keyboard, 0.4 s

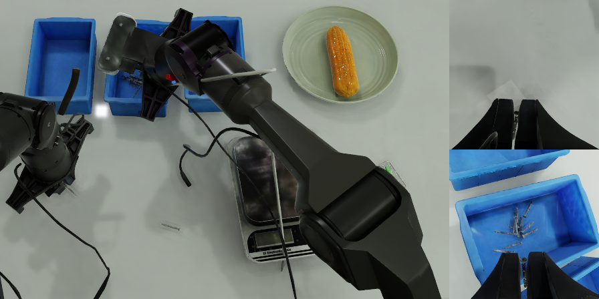R -76 754 474, -34 84 42, 32 -32 89, 3. L -210 843 331, 1 100 3, 57 -3 82, 2. Camera 856, 4 91 42, 100 -4 0

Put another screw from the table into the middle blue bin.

R> a4 f16 w15 e6 j5 z17 L> r18 w1 x2
